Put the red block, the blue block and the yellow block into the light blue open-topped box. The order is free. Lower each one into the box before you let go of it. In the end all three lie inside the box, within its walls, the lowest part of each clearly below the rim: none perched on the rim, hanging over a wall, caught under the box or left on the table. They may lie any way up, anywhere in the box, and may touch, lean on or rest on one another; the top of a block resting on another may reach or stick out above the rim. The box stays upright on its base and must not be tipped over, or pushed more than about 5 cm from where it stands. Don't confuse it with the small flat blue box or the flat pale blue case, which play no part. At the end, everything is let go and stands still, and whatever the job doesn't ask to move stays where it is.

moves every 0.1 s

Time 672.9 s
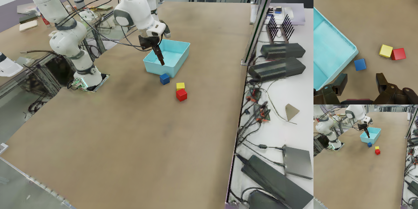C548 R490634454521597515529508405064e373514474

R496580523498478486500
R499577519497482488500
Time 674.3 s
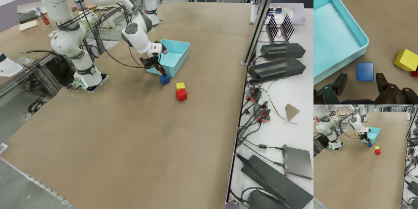C548 R489664463532593519551500414064e391520473

hold
hold
R500506498497500505500
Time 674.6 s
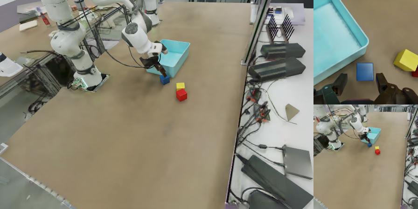C548 R490664463532593519551500414064e391520473

R501512496495500509500
R502522495493501513500
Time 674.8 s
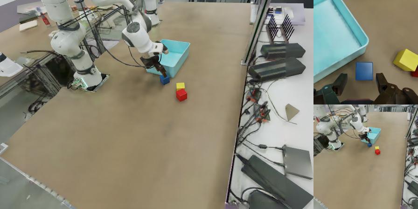C548 R490665462529594516552499414064e392520473

R503530495492501515500
R502535498494502512500
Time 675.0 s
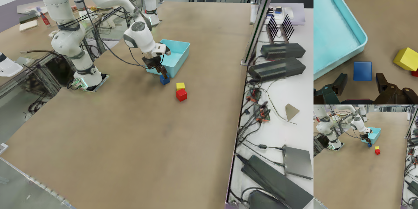C548 R490669462523596513552499415064e396522473

R501537499497502508500
R499531498499502505500
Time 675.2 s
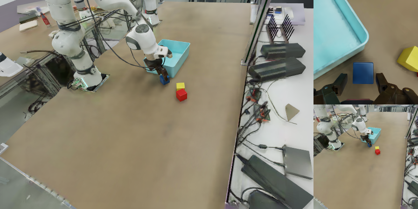C548 R490673462520597512552499415064e399523473

R500524496499502503500
R501514497
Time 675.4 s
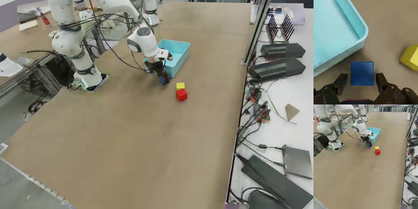C548 R490678462519598511552500414064e403526473

R502508499
R502503500
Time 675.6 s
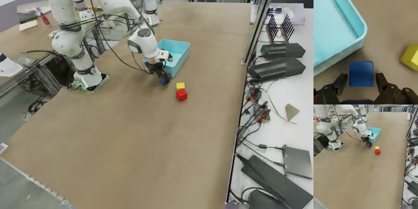C548 R490679461518598511552500414064e404526473

hold
R501501500500501501460
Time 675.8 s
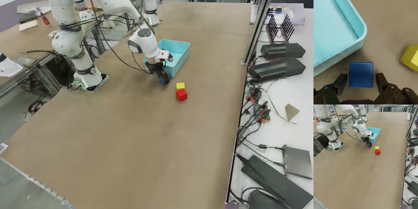C548 R490679461518598511552499414063e404526473

R500501500500501501460
R499502500500501501460
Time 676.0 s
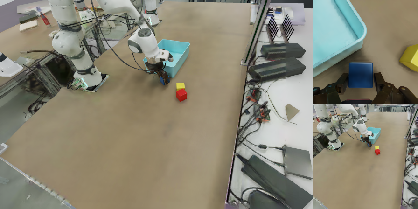C548 R490678461519598511552499414053e404526473

R499502500500501501460
R499502500500501501460
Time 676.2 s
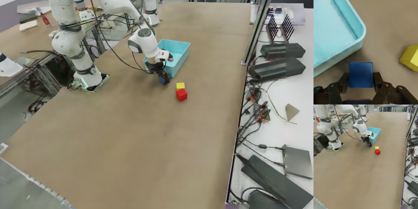C548 R490678461519598511551500414050e404526473

R499502500500501501460
R499502500500500501460
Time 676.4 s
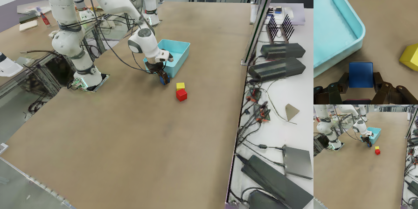C548 R490678461519598511550500414050e404526473

R499502500
R499502500
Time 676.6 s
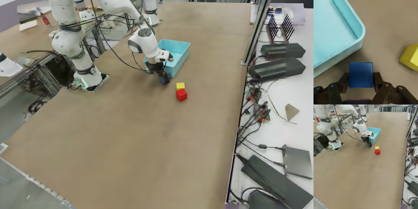C548 R490678461518598510550500414050e404526473

R499502500
R499502500
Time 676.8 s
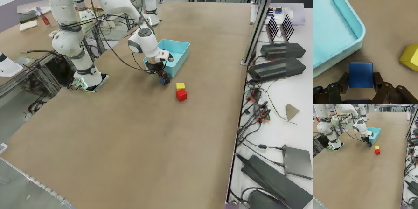C548 R490678461518598510551500414050e404526473

R499502500
R499502500
R499502500
R499502500
R499502500
R499502500
R499502500
R499502500
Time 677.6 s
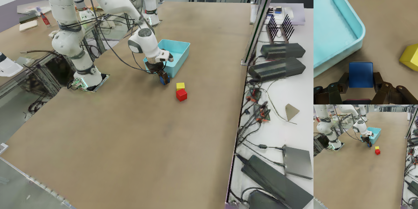C548 R490678461518598510551500414050e404526473

R499502500
R499502500
R499502500
R499502500
R499502500
R499489500
R499476500
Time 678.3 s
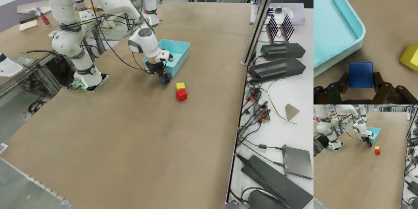C548 R490678461517598510551500414050e404526473

R499452500499496501490
R499429501497493501490
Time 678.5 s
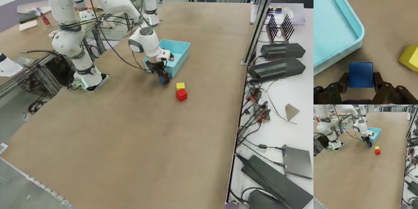C548 R490676460515598510553500415050e402525473

R499410505496489501490
R497401510496487500490
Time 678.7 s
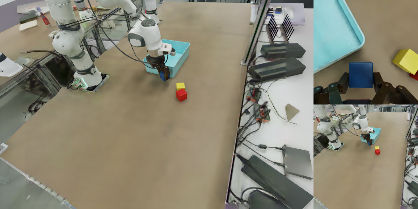C548 R491665460512599508559499419050e396522474

R494410522497486500490
R492422531497486501490
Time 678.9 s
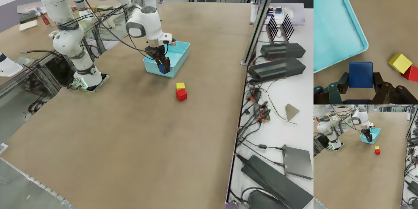C548 R492653462510599506565498424050e388518474

R491442549496484502490
R492457562496482503490
